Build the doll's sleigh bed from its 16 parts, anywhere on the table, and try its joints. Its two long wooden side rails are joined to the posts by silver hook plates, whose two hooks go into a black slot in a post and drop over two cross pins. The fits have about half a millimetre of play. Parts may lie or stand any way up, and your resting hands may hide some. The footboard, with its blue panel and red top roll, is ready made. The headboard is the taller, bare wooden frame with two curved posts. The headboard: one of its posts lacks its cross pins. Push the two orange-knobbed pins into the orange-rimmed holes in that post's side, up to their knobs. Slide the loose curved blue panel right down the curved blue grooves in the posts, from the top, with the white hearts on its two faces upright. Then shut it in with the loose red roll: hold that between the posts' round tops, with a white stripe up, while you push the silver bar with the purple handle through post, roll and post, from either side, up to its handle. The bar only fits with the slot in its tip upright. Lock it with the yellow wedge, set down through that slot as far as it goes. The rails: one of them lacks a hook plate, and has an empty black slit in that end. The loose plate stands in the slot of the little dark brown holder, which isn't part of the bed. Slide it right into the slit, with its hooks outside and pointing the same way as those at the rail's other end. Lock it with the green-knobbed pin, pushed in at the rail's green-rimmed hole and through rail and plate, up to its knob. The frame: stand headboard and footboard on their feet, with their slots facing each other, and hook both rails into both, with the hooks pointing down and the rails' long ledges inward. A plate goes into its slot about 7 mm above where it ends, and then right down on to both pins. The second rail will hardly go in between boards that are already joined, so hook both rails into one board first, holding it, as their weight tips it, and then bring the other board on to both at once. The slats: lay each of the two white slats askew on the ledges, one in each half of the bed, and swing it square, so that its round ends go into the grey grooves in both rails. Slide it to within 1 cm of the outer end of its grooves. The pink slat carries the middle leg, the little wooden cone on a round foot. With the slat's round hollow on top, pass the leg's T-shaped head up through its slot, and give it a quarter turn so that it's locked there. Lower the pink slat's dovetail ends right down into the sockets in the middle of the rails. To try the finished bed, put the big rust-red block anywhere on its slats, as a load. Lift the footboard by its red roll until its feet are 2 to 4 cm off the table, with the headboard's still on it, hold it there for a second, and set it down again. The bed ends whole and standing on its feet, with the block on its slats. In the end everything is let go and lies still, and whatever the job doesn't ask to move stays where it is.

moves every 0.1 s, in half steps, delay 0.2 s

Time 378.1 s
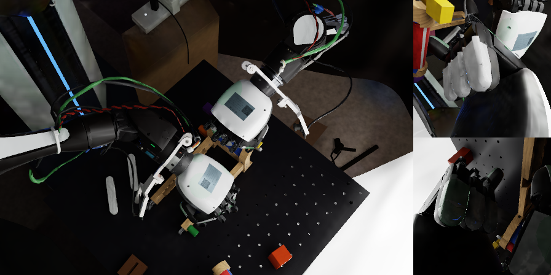C566 R496711305530593519419514558041 L510698340474594523432499427016

R487470432483470488506
R489472430482472490506
R492476433480472491505 L500504500
R490480432479474495505 L503506500
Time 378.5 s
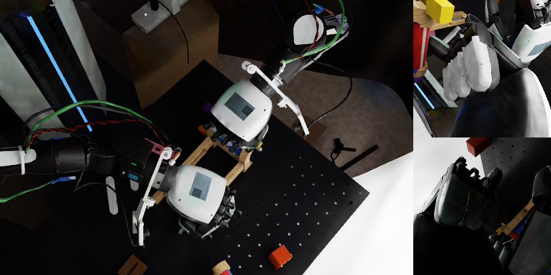C566 R497704296537591519411529536044 L510698340474594523432499427016

R490486438480478500505 L506508503
R493490443479480501505 L508510506
R498490449480482500505 L510510510
R503488453482484501505 L514512512
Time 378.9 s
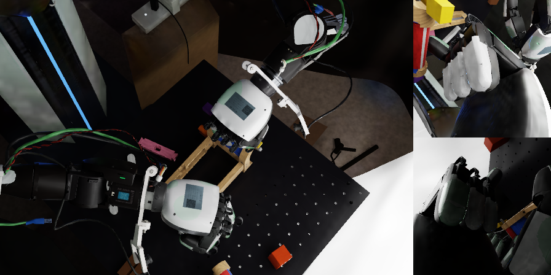C566 R498699287539591515408537513044 L510698340473594522432498427016

R507488458482486501505 L514512512
R511490462483484500505 L514512514
R512490464482482498505 L515514516
R512490458480484500505 L517514517
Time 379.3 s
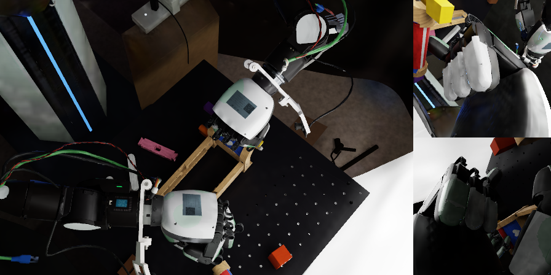C566 R498697281537592510407538496044 L511698340473594521431497427016

R518490461479480501505 L515514516
R522488459477478502505 L515514516
R526490458477474502505 L512512513
R531492460477472505505 L512512513
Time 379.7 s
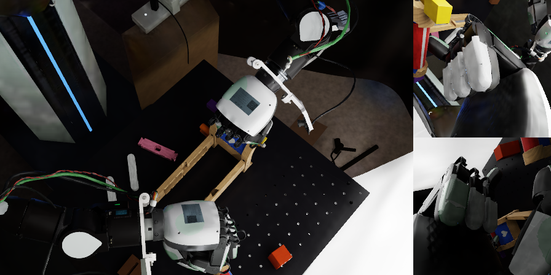C566 R500695275535594503409535478044 L512698342473594521431497427016

R535496461477470508505 L510510510
R538498467479472509505 L510510510
R530500482489482505505 L510510510
R529504489493486507505 L510510510
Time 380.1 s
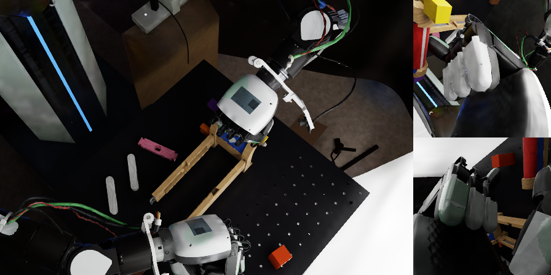C566 R504695267530595494414524455044 L512698343473594521432496427016

R524510491493484510505 L510510510
R524510491491486508505 L510510510
R520510498496492504505 L510510510
R515514505499496501505 L510510510
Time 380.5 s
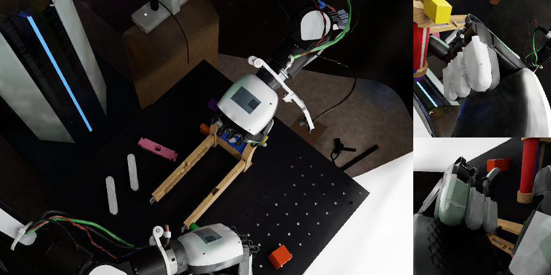C566 R507696264525596491418516445044 L512698343473594521432496427016

R508518506500498503505 L510510510
R506520503498498504505 L510510510
R504522502497498503505 L510510510
R503516500499498501505 L510510510
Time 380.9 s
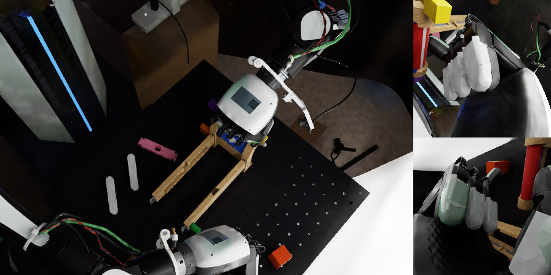C566 R510697264524596490420514442045 L512698343473594521432496427016

R501510501501500501505 L510510510
R501504501501500501505 L510510510
R501502501500500500505 L510510510
R500502500500500500505 L510510510
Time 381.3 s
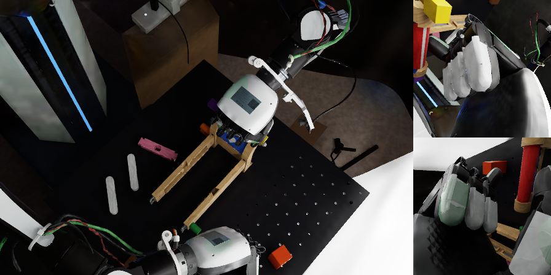C566 R510699264524597489420513441045 L512698343473594521431496427016

R500504500500500500505 L510510510
R500504500500500500505 L510510510
R500502500499500501505 L510510510
L510510510
L510510510
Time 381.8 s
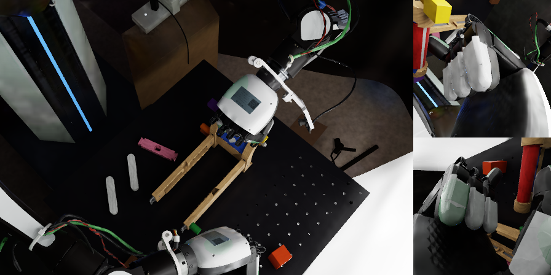C566 R510700264523597490420513441045 L512698343473594521431496427016

L510510510
L510510510
L510510510
L510510510
R501516501 L511512512
R503530503 L512512513
R501544504 L514512514
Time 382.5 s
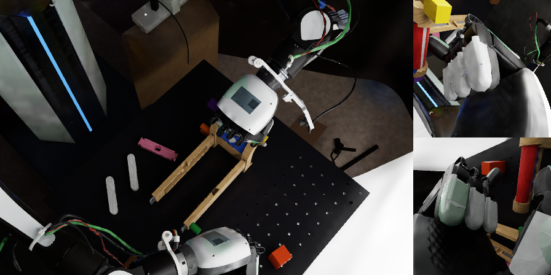C566 R510700264523597489420513441045 L512698343473594521431496427016

R501546504 L514512514
R501534504 L512512513
R501526504501500501493 L514514514504500496490
R503522503500500500493 L514514514504500496490
